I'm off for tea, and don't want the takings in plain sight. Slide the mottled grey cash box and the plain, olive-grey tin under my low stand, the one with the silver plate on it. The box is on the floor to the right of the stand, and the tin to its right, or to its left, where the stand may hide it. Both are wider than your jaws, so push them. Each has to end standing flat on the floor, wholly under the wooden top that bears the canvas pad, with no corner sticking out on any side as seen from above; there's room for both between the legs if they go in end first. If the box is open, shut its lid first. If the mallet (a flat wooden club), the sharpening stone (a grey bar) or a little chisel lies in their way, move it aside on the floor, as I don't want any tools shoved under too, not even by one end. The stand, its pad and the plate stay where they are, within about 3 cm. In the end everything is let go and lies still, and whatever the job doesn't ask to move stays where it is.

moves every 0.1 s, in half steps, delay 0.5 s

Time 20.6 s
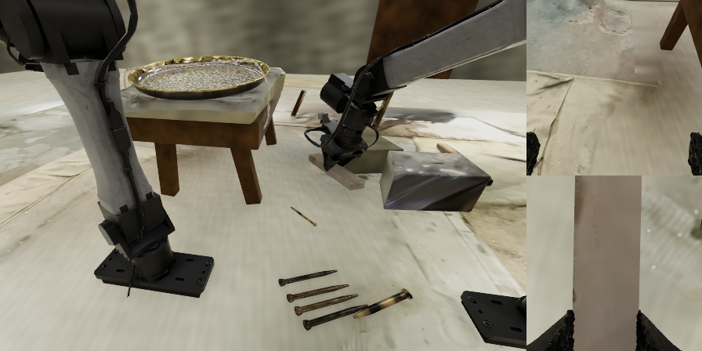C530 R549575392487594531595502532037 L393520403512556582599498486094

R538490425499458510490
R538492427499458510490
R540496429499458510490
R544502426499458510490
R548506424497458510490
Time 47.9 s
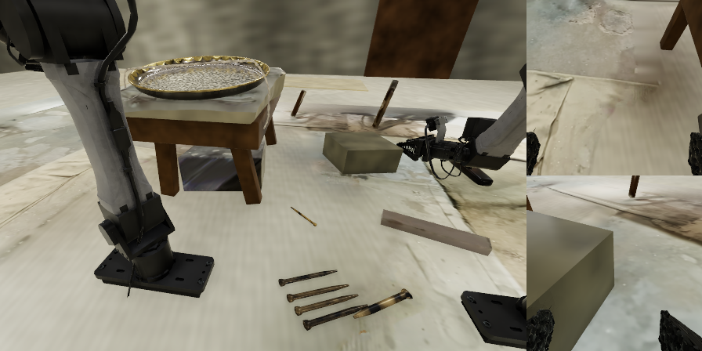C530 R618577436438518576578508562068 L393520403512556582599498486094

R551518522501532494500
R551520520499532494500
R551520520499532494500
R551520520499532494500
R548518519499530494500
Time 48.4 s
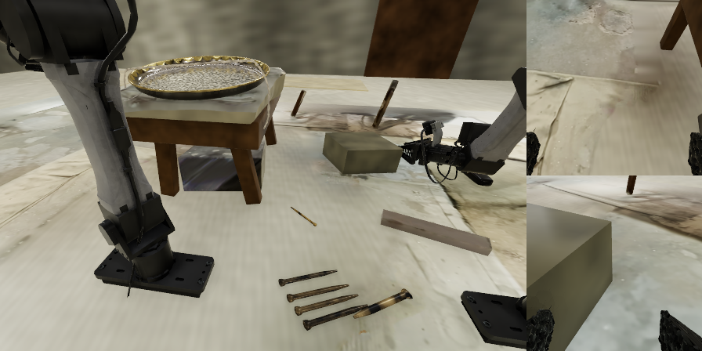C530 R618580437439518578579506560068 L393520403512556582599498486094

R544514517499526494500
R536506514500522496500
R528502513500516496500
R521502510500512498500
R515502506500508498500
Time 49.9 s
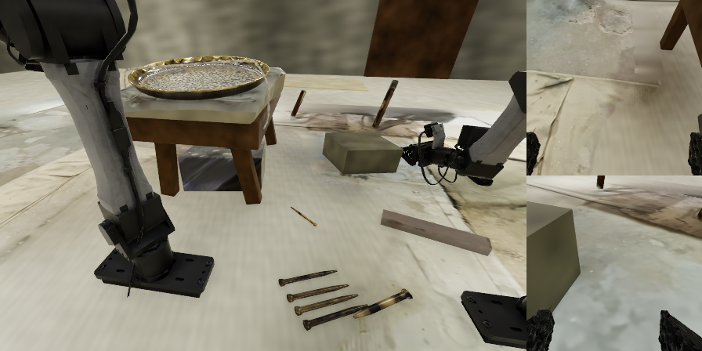C530 R624583440452520585587504549068 L393520403512556582599498486094

R487498512
R476500523
R468500534
R460496541
R456494539
R458494537
R455496527
R450498520496506502500
R439500513496508502500
R427498511496508502500
R410496506498506502500
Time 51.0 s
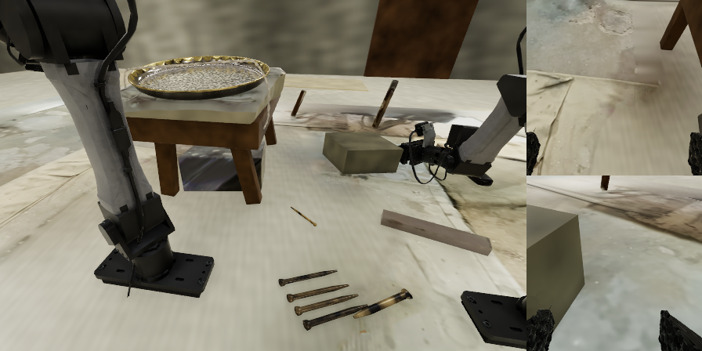C530 R618583445450519585587502550068 L393520403512556582599498486094

R400494504500504502500
R400486506502504502500
R404478505504506502500
R406476505504506504500
R408474505506506503500
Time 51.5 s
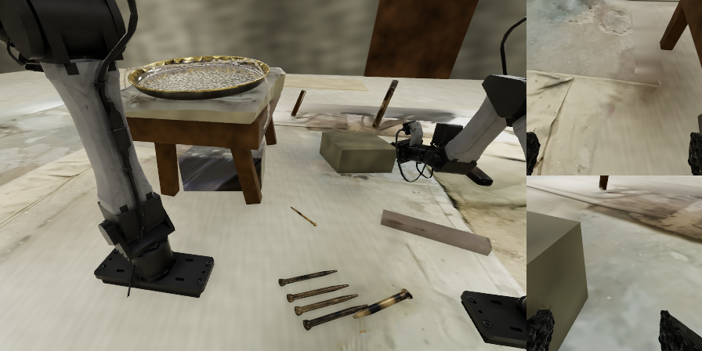C530 R610584448454520587589504546068 L393520403512556582599498486094

R408472507506508503500
R408470507508508501500
R412474506506508501500
R420472505506508501500
R434472508506508503500
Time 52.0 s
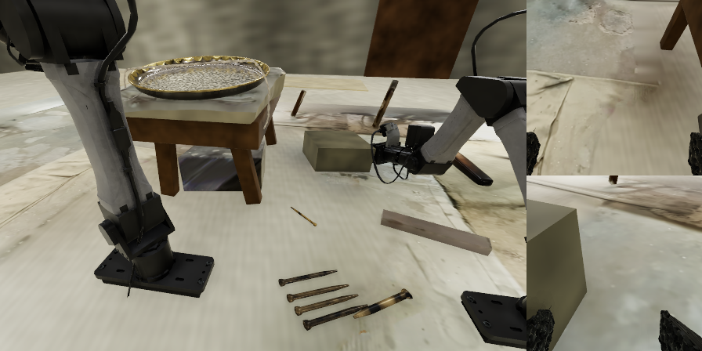C530 R593586449458523588590505542068 L393520403512556582599498486094

R455472509506506503500
R459472511508506503500
R461472511508504503500
R459474511506504501500
R455476509506502501500
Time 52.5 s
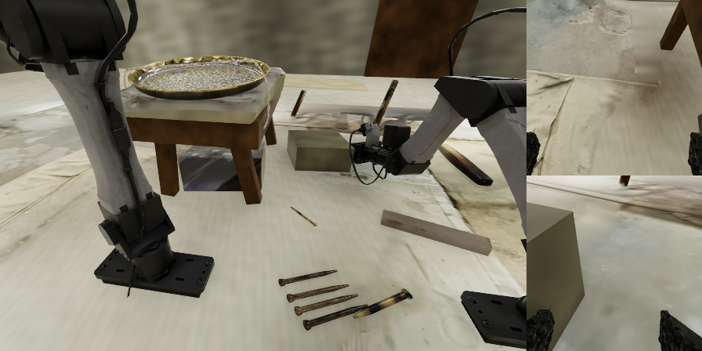C530 R578586450462523590592504538068 L393520403512556582599498486094

R457478509506502501500
R459482507
R460484507
R462486506
R466486504
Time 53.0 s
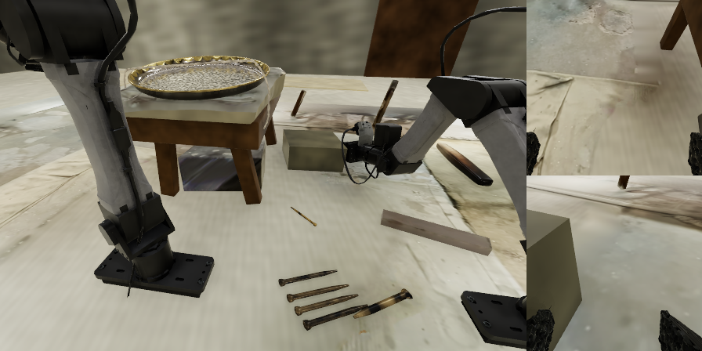C530 R574585450465522591594504535068 L393520403512556582599498486094

R470488503
R472488503
R474488503
R474488503
R476490501
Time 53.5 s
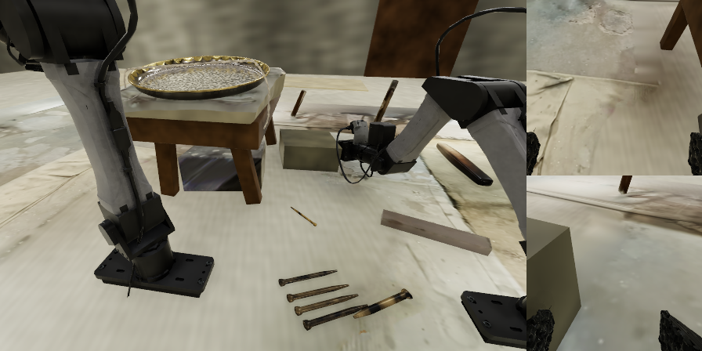C530 R571584451467520592594503533068 L393520403512556582599498486094

R484496500
R492498499
hold
hold
hold
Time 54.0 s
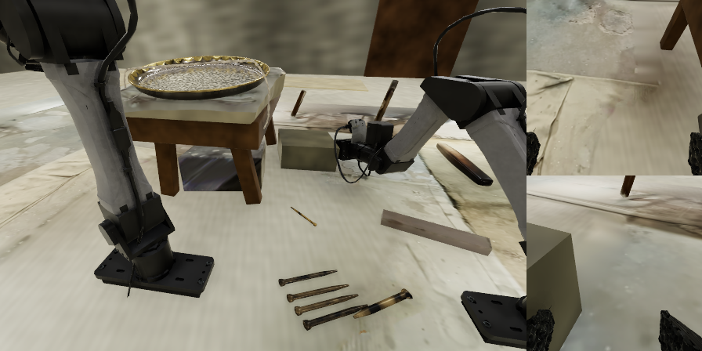C530 R569583452467519592594503533068 L393520403512556582599498486094

R479502492498510502500
R458504487498518502500
R435502481500524502500
R425500481500526500500
R430498490500526500500
R440498501500526500500
R449498514500524500500
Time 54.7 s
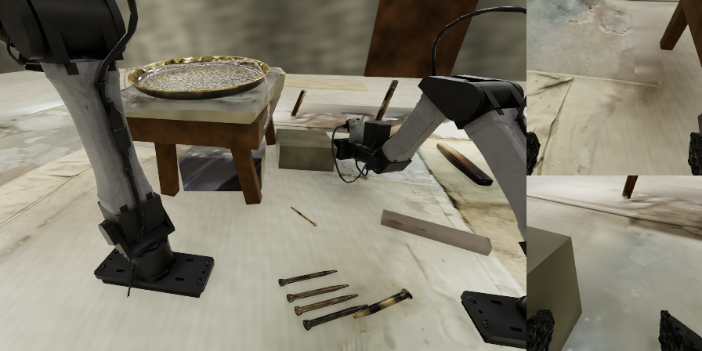C530 R566583451468519593595504532068 L393520403512556582599498486094

R454504519500520500500
R454510521498514498500
R450516522498510498500
R446516522496504496500
R442516523498502496500
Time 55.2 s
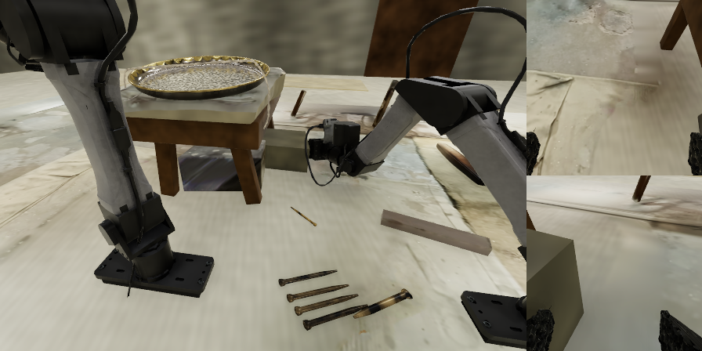C530 R547581448477518596597504523068 L393520403512556582599498486094

R438516521498498496500
R434518520
R437520515495498495500
R445520510495498495500
R457522507495498495500
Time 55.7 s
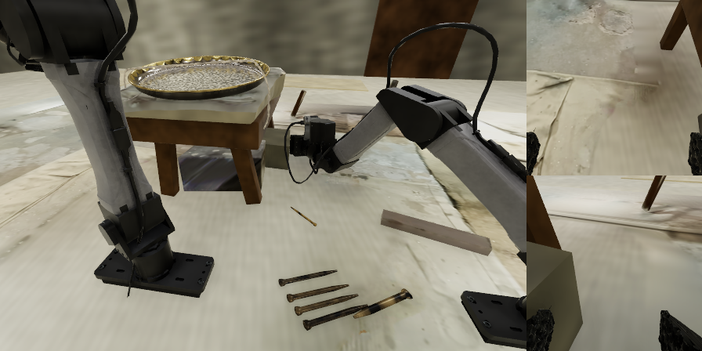C530 R533580453480515597598505520068 L393520403512556582599498486094

R474522505495500495500
R480522502495500495500
R480522502495500495500
R480522502495500495500
R480524500495500495500
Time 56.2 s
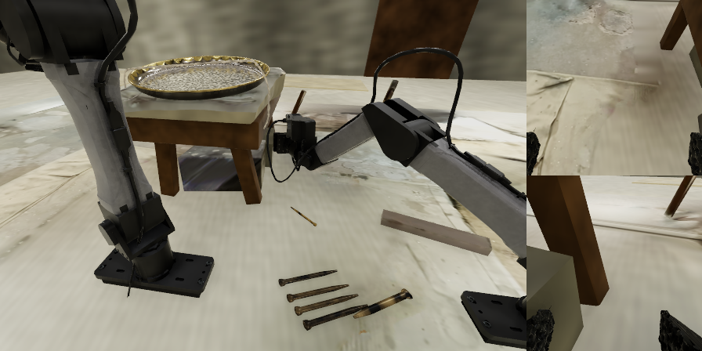C530 R519579458477513597597505522068 L393520403512556582599498486094

R482522498495500495500
R482522498495500495500
R482524498495500495500
R484524498495500495500
R490524497495500495500
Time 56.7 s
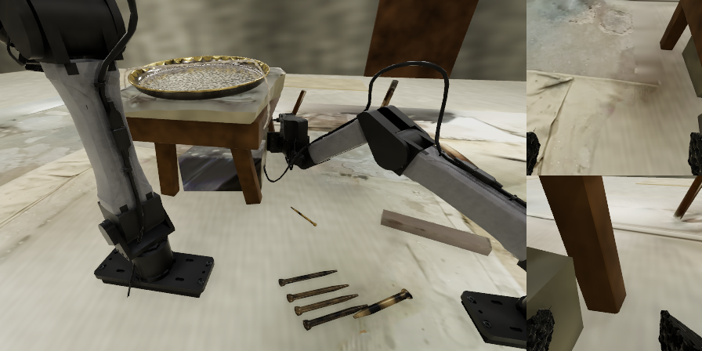C530 R514579459477513596597506523068 L393520403512556582599498486094

R496524496495500493500
R500524498495500495500
R500524498495500495500
R500524498495500495500
R500524498495500495500
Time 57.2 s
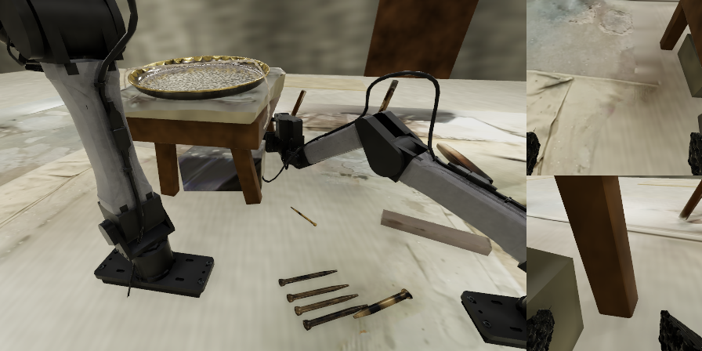C530 R510579460477512596597506523068 L393520403512556582599498486094

R500522498495500495500
R500522496495500495500
R502516498
R502508500
R502504500
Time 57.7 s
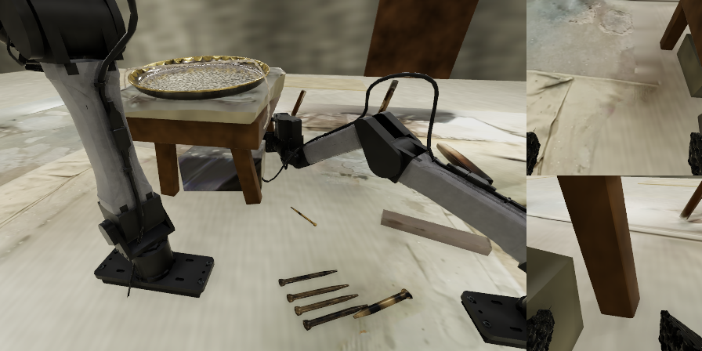C530 R510579460477513596597506523069 L393520403512556582599498486094

R504504500
R502502500
R502504500
R502504500
hold
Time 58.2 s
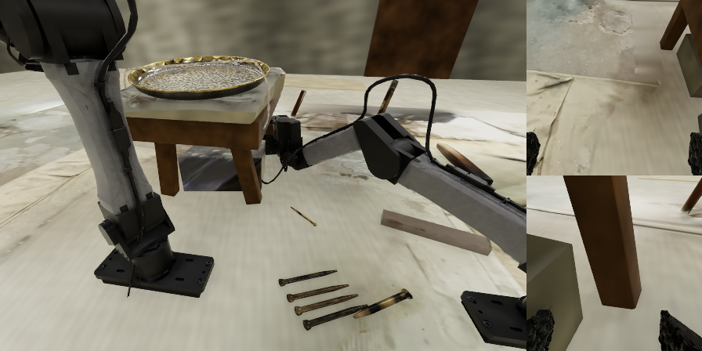C530 R510582459477515596597505523069 L393520403512556582599498486094

hold
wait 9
R502494502
R502494502
R530490501
R560486499
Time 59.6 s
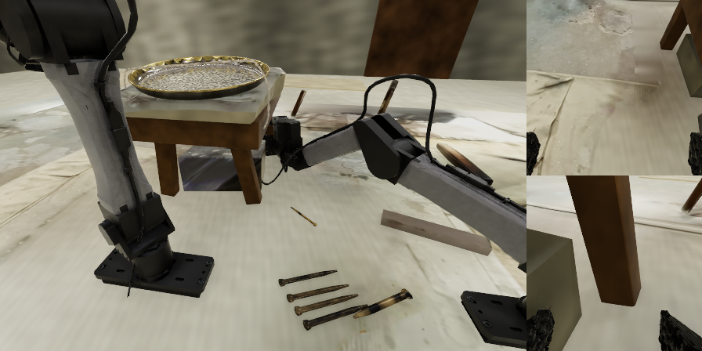C530 R510583459477516596597503523069 L393520403512556582599498486094

R557466503505500505500
R565416523513502507510
R579408535515504506510
R579404535515506506506
R580402511515504508513
R569402488517500510512
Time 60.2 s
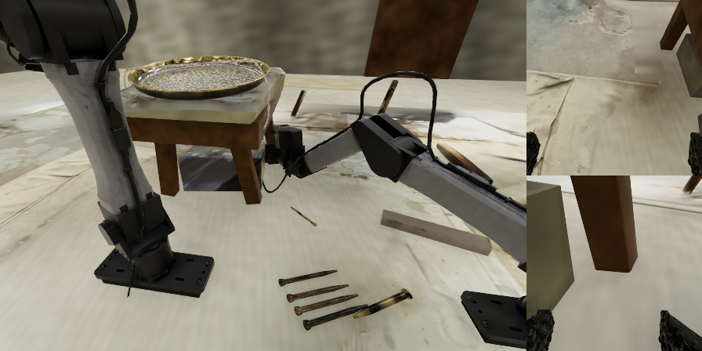C530 R513590456477521595597502523069 L393520403512556582599498486094

R555400471517498510506
R531398486521498512500
R535370490523496511505
R549344486524496513505
R546346495524498513500
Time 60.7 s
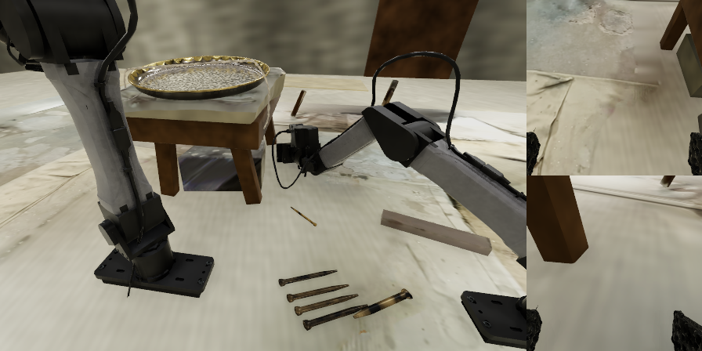C530 R527591456480524595598501521087 L393520403512556582599498486094

R528348513528500515500
R509370521528500515500
R502400514521500512500
R502408514519500512500
R502408514521500512500
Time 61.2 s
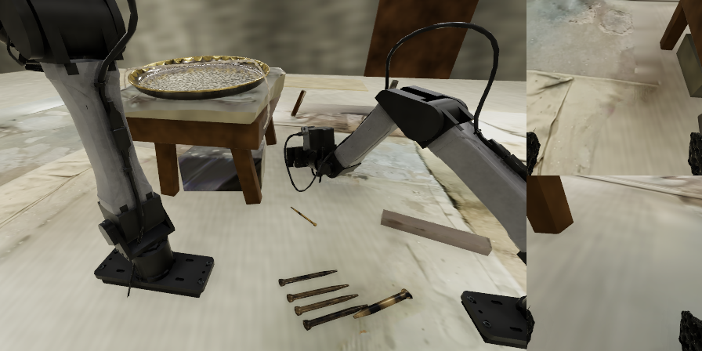C530 R536589448478529593597500523093 L393520403512556582599498486094

R501410512519500512500
R503424512517500510500
R505454507511500505500
R505488505
R502510502
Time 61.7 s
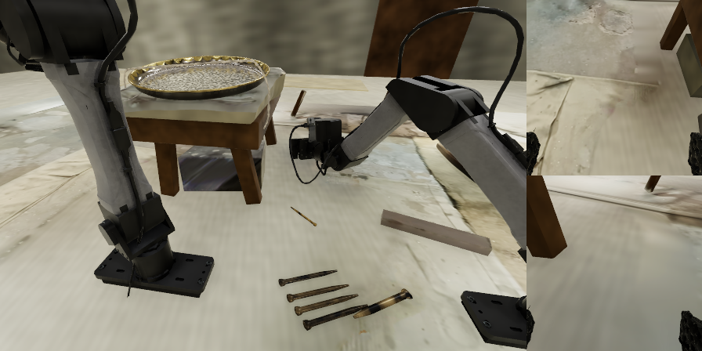C530 R537582448478524594597501523093 L393520403512556582599498486094

R500514500
R498514500
R498514500
R498514500
R500514500
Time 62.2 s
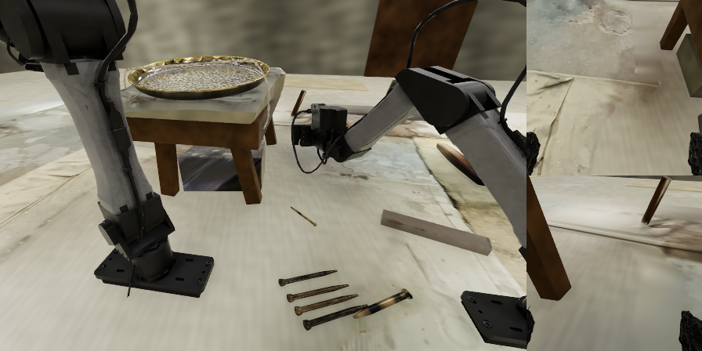C530 R538570450477514596597504523094 L393520403512556582599498486094

R498514500
R500514500
R500512500
R500512500
R500512500
R500512500
R500512500
R500512500
R500510500
R500510500
R500510500
R500508500
R500508500
R500506500
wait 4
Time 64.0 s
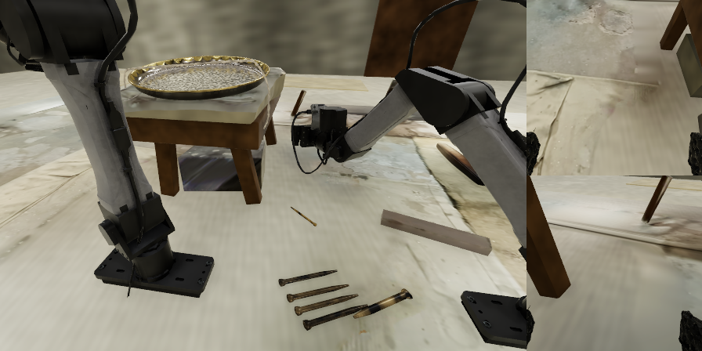C530 R538570450477515596597503523094 L393520403512556582599498486094

hold
hold
hold
hold
hold
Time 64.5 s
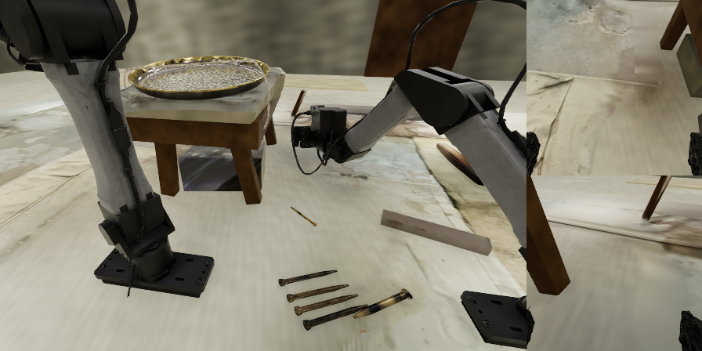C530 R538571450477515596597503523094 L393520403512556582599498486094

done
